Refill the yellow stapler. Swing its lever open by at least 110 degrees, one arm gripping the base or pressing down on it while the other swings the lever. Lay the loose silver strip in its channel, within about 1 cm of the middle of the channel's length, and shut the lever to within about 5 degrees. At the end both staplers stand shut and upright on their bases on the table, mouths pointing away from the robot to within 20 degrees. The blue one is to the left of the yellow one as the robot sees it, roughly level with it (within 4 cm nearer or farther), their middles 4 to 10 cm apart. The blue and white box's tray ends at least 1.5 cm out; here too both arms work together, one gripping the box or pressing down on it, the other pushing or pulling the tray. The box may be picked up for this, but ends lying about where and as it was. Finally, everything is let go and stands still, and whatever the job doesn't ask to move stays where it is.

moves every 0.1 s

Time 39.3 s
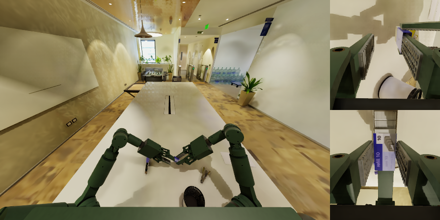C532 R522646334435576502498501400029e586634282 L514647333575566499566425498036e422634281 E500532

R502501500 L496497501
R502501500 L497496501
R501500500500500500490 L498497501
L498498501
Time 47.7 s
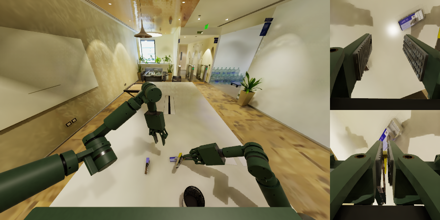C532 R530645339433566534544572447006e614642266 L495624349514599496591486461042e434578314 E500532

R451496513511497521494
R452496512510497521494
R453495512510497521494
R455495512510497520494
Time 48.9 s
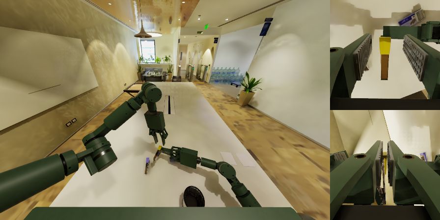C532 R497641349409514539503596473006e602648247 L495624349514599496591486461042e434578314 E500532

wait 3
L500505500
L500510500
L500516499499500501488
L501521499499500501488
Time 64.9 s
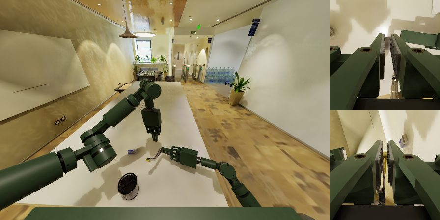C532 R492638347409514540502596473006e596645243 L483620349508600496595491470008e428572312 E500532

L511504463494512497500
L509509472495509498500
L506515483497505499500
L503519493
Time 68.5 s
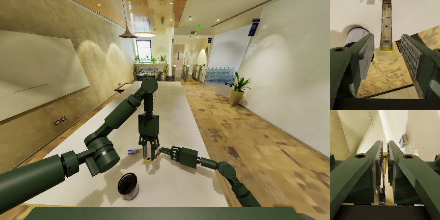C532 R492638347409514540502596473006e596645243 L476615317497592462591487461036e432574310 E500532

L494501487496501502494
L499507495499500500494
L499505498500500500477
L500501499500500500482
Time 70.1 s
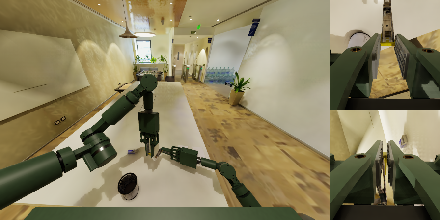C532 R492638347410514540503596473006e596645243 L478613323500595467591486460019e429569312 E500532

L509495525507499497500
L510499525507499497500
L511503525507499497500
L510507523507499498500
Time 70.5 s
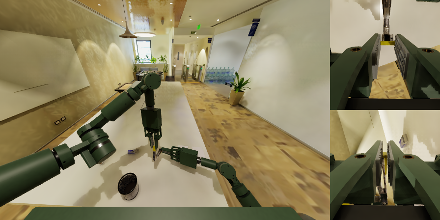C532 R492638347409514540502596473006e596645243 L483614334505597478591486460019e429565312 E500532

L510510522506499498500
L510513520505499498500
L510516519506499498500
L509520515506499497500e501520499
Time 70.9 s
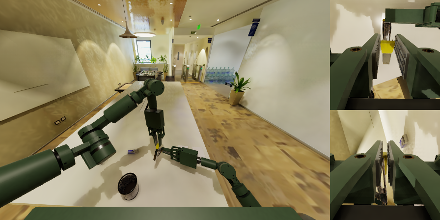C532 R492638347409514540502596473006e596645243 L488620343509599487591487461019e429567312 E500532

L509522512505500497500e501524498
L508523508504500498500
L507524506504499498500
L504518503503499499500
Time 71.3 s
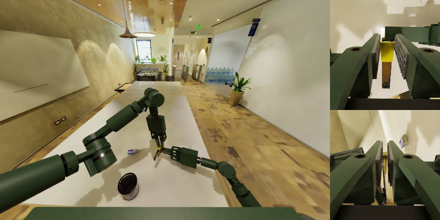C532 R492638347410514540502596473006e596645243 L491629347512599494591487460019e428577312 E500532

L502511501
L502505501501500499515
L501501501501500499515
L498499496498500501512
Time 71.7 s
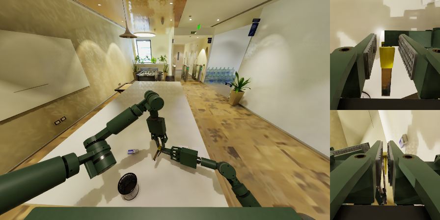C532 R492638347409514540502596473006e596645243 L491632347512599495591487460031e428578311 E500532

L497498492495500502500
L494497485491501504500
L491495479487502506500
L494502482490502504500
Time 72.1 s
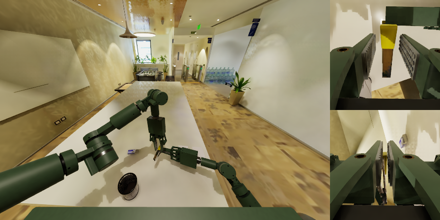C532 R492638347409514540502596473006e596645243 L488631340505598480591487460032e432572311 E500532

L497509487494501502500
L498510492497500501496
L500507497
L501504499500500500495
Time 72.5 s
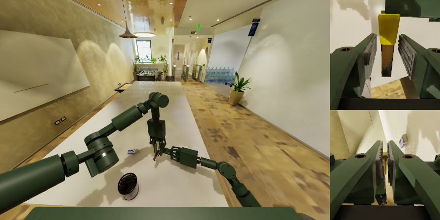C532 R492638347409514540502596473006e596645243 L487635337504597476591487460029e432573310 E500532

L500501500500500500495
L500500500500500500495
L500499500500500500495
L500499500500500500495
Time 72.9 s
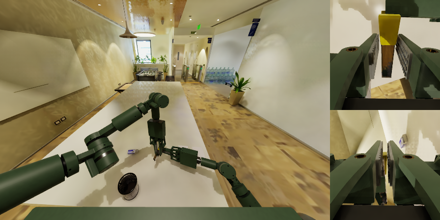C532 R492638347409514540502596473006e596645243 L487635337504597476591487460022e432574310 E500532

L500500500500500500495
L500500500500500500495
L500499500500500500495
L500499500500500500495
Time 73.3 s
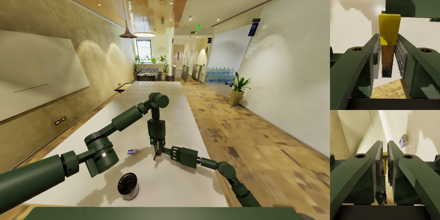C532 R492638347409514540502596473006e596645243 L487635337504597477591487460017e432574310 E500532

L500500500500500500495
L500500500500500500495
R500500500500500500514 L500500500500500500483
R500500500500500500509 L500500500500500500483
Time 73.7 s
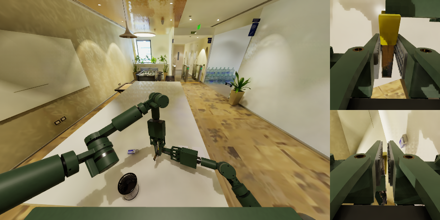C532 R492638347409514540502596473010e596645243 L487635337504597477591487460017e432574310 E500532

R506500500500500500508 L500500500500500500484
R513499499
R523497499
R532496498
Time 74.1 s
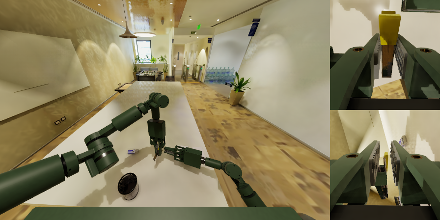C532 R499637346409513540502596473015e600645242 L487635337504597476591487460016e431574310 E500532

R529490496 L492501501500499500490
R524483495 L483503502500498501490
R519481495500500500518 L475506503499496501490
R515480495500500500518 L470506504500495501490
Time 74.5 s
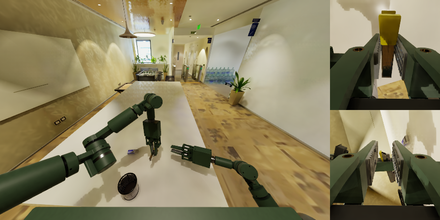C532 R514630341409514539503596473025e613645240 L484636335504597477593488466016e431580308 E500532

R511485496500500500520 L463508504500495502490
R507491497500500500509 L458509505500495502490
R503495499500500500506 L456509506500494502490
L456509506500493502490
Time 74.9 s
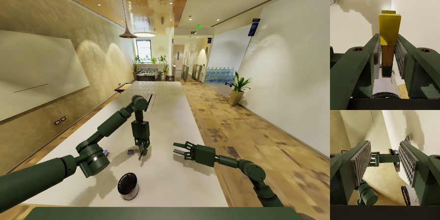C532 R516627340409514539503596473038e615645240 L466640337503597477596491474016e419590310 E500532

L457509505500494502490
L456509505500494502490
L457509505500494503490
L456509506500494503490e477514496
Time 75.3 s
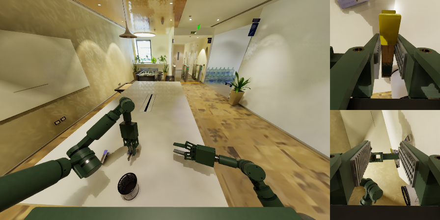C532 R517627340409514539503596473038e615645240 L447644340501597477598495482016e406596309 E500532

L457509506499493502490e478513495
L457509505499494502490
L455509505500494502490
L457509505500494502490
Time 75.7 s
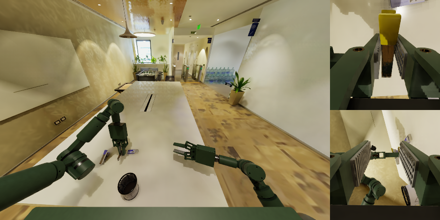C532 R517627340409514539503596473038e615645240 L428648342501597477600497492016e396600307 E500532

L460508505500494502490
L464507504500495502490
L473510503500497502490
L484512502
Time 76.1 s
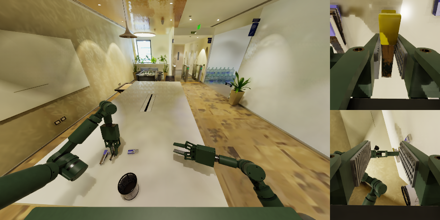C532 R517627340409514539503596473038e615645240 L414652344499597477600500498016e387602305 E500532

L490513500
L494514500500499500490
L496512500
L497509499
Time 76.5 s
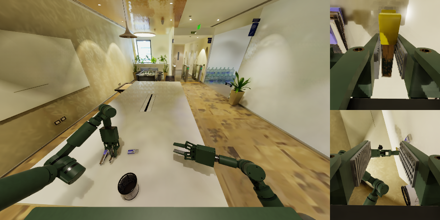C532 R517627340409514539503596473038e615645240 L412657344500597477600500499016e385605303 E500532

L499504499
L500501500
hold
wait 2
L500500500503500500490
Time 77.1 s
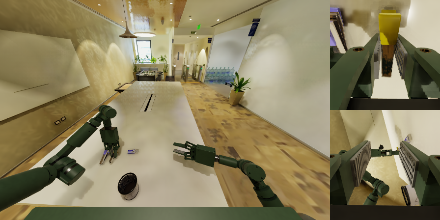C532 R517627340409514539503596473038e615645240 L412658344500598478600500498016e384606302 E500532

L500502499506500500490
L499504498508500500490
L499504499509500500490
L500504499509500500490
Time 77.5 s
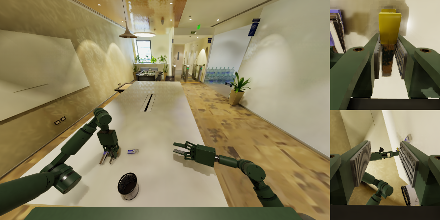C532 R517627340409514539503596473038e615645240 L412659344500600491600500498016e381612298 E500532

L500504498509500500490
L500503498508500500490
L500503498506499500490
L500501499503499499520
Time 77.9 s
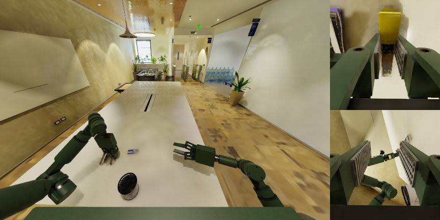C532 R517627340409514539503596473038e615645240 L412660343500600501600500499016e379617293 E500532

L499500500500500500520
L500500500500500500519
L500500500500500500507
L500495500
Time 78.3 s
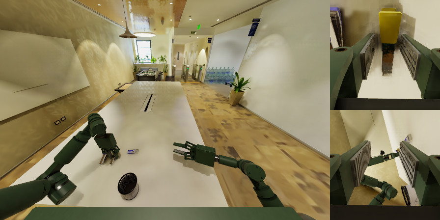C532 R517627340409514539503596473038e615645240 L412660343500600501600500499034e378617293 E500532

L500489500
L500478500
L500468500
L501469501
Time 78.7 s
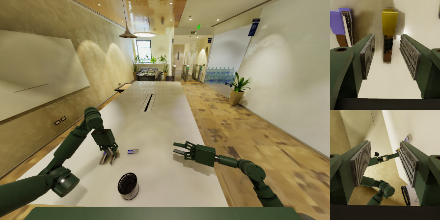C532 R517627340409514539503596473038e615645240 L411650343500600501600500499034e380613297 E500532

L501473502
L501481501
L501489501
L500495501
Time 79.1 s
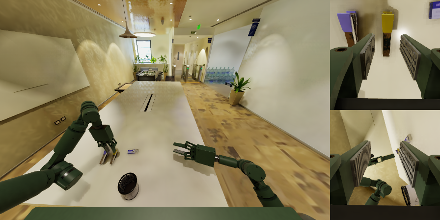C532 R517627340409514539503596473038e615645240 L412643343500600501600500499034e382609300 E500532

hold
hold
hold
hold
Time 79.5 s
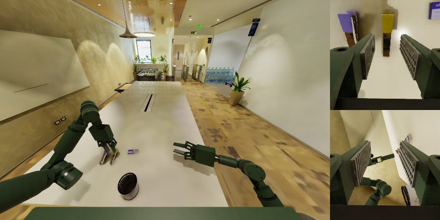C532 R517627340409514539503596473038e615645240 L412643343500600501600500499034e382609300 E500532

hold
hold
hold
hold
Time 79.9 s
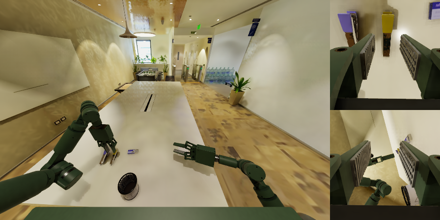C532 R517627340409514539503596473038e615645240 L412643343500600501600500499034e382609300 E500532

hold
hold
hold
hold
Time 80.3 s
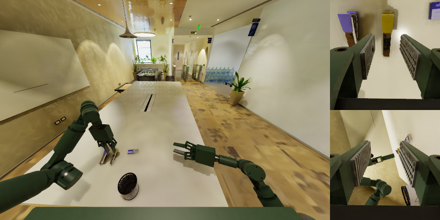C532 R517627340409514539503596473038e615645240 L412643343500600501600500499034e382609300 E500532

done
